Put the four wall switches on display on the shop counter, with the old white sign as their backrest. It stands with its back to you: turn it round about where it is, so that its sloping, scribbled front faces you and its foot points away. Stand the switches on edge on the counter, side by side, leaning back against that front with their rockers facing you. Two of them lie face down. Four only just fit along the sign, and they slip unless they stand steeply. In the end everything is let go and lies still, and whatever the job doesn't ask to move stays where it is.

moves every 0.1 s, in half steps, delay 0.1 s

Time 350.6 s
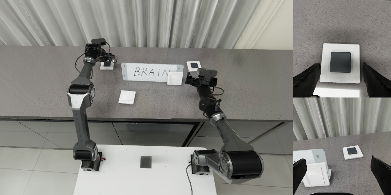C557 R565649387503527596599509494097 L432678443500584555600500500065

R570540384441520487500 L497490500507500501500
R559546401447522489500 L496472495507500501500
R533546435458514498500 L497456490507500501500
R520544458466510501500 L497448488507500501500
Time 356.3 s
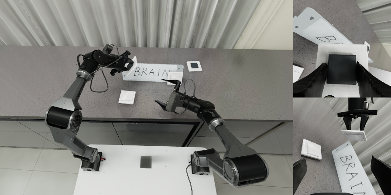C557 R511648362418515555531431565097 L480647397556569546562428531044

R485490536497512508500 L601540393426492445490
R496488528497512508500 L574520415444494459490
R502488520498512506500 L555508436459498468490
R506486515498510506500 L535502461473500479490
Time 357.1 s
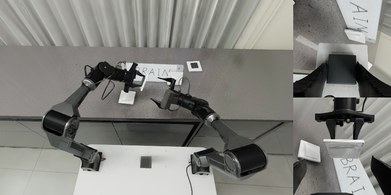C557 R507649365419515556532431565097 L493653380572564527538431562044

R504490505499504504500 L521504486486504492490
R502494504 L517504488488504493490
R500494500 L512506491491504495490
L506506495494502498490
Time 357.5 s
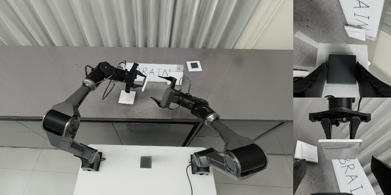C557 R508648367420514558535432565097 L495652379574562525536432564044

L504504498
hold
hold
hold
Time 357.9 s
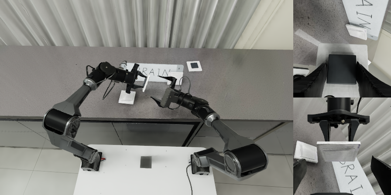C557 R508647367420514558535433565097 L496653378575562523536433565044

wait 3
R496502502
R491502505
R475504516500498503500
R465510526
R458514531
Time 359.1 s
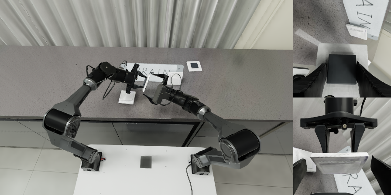C557 R499649372419512557536434566097 L496653378575563523536433565044

R490500503
R496500499
R496498499
R497498498
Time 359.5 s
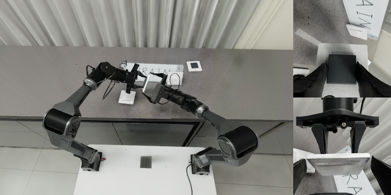C557 R498649373419513558537434566097 L496653378575563523536433565044

R497498498
R497498498
R495498496
R497498498503496500460
R498498496502498501460
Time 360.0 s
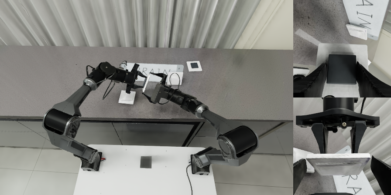C557 R498649373419513557536433565091 L496653378575563523536433565044

R498498496500498500460
R496498495500498500460
R498498496500498500460
L500500500500500500523
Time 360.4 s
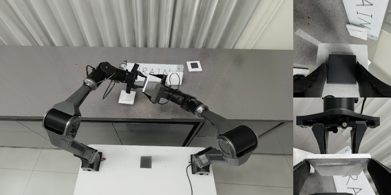C557 R498649373419513557536433565086 L496653378575563523536433565044

L500500500500500500523
L500500500500500500519
hold
hold
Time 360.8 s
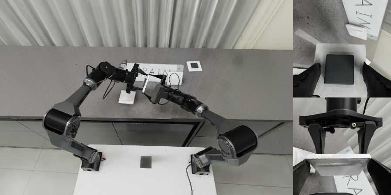C557 R497650373418513556534433565086 L496653378575562523535433565065

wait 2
L492496497
R503498500 L485490493
R512498494 L465478490503500502500
R521496489 L447466487505500504500
R521500512489512501490 L418482497522498520500
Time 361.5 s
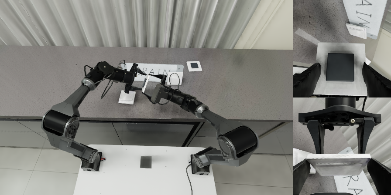C557 R498649372418512556535434566086 L494651377575562523535433565065

R519506540474524500490 L395504512539494535500
R522506586455546506490 L360524520560494557500
R525502618441564510490 L335536523570494573500
R531510620434578517490 L322534521573496585500
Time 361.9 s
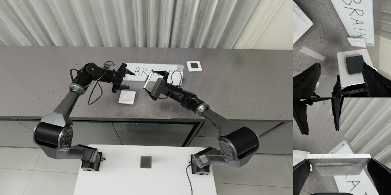C557 R500647380426518565547444569086 L476650378562568538547428551065

R541518610432586523490 L317528517573498592500
R551534581433588524490 L321518505567500600500
R557544557438590525490 L323512496561502604500
R562550531446592521490 L336502489553504607500
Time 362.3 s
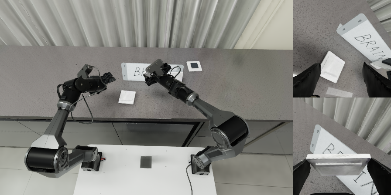C557 R504650396457539581582480553086 L449654377531570564578443525065

R566548513453590514490 L347496485548506608500
R566538500465580506490 L376492487537506595500
R562528492473570502490 L399490490529506583500
R553520501486548495490 L430488499520504562500
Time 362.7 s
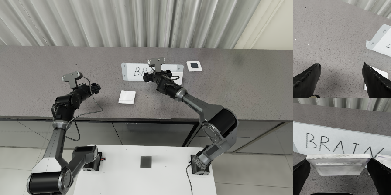C557 R509659398488560579599503513086 L428654371502562579598482512065

R545518510495532491490 L449488506514502544500
R539522525501518486490 L466490514511500529500
R536526535504510482490 L474490518508500522500
R538524540508506481490 L478492518508500519500
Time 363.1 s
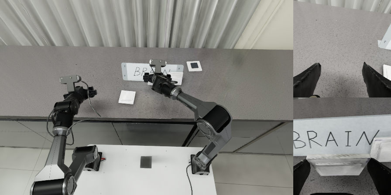C557 R511666398498566575600508495086 L423654369494558581600498510065

R538516540510504480490 L479492517508500516500
R537502531510502480490 L481492518508500516500
R537494521509502479490 L481492518508500516500
R537486514509502479490 L485492516506500512500
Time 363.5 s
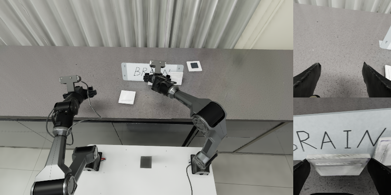C557 R511671402499567575599509494086 L422654370492556582600500509065

R535482510509502479490 L490498513502500507500
R535480510509502479490 L494500508
R537480508509502479490 L498500503
R537480508509502479490
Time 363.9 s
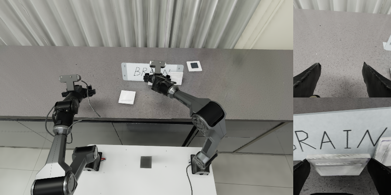C557 R512672403499566575599508494086 L420653371490555583599505509065

R534482509508502481490
R526486505507500485490
R519488502505500491490
R510492500
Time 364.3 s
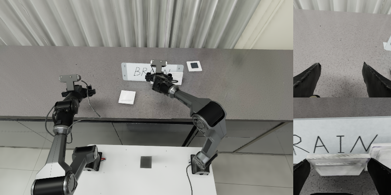C557 R515670404504564577600502493086 L420653371490554583599505509065

R506498499
R501500498
hold
hold
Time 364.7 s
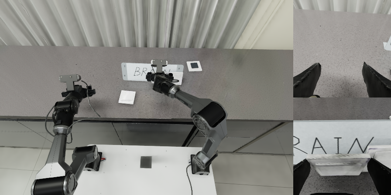C557 R516670404505563577600501494086 L420653371490554583599505509065

hold
R499502502
R499504504
R500510510
R501514516498500499490
R501520518
R497524520
R495522516
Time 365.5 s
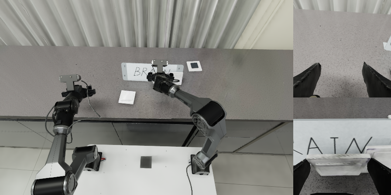C557 R517672405506564576600499493086 L420653371490554583599505509065

R495520514
R495518509
R496518505
R495514504
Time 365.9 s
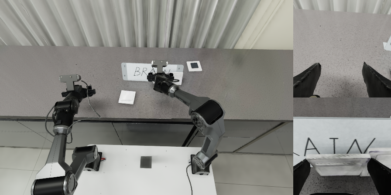C557 R517674407506563577600498494086 L420653371490554583599505509065

R495510504
R495508504
R496508502
R495508504
R496506502
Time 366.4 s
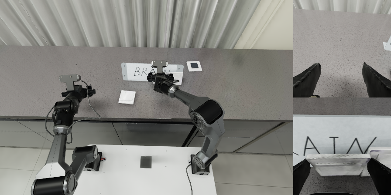C557 R517674407505564577600499494086 L420653371490554583599505509065

R499504502
hold
hold
R500500500500500500514 L509500507496502499532
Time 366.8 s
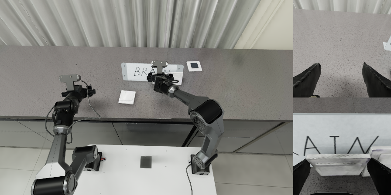C557 R517675407505564577600499494086 L420653371490554583599505509065

R500500500500500500509 L519502515492504497532
R500500500500500500507 L563510536476514489518
L602518554459522484500
R499494494 L641528557445524485500
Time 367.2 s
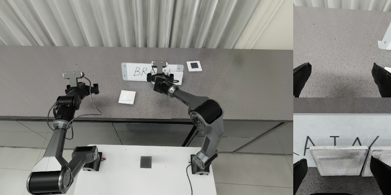C557 R517675407505564577600500494095 L427654376496561579600501503097

R499488489 L662540550439522490500
R499466472 L662544527442516500500
R499444456 L654546511447512509500
R521442450496502499500 L620540492457506512500
